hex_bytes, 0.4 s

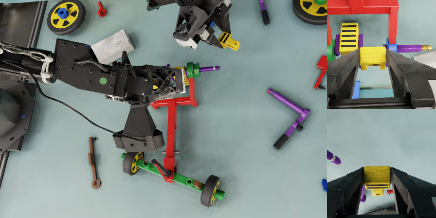R -43 614 407, 32 93 -17, 59 -5 81, 27. L -186 599 306, 0 91 41, -100 -1 2, 27. Camera 707, -25 89 37, 96 27 0

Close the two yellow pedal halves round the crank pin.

99F6EF7459DB793B05C568028007FC800800800C55
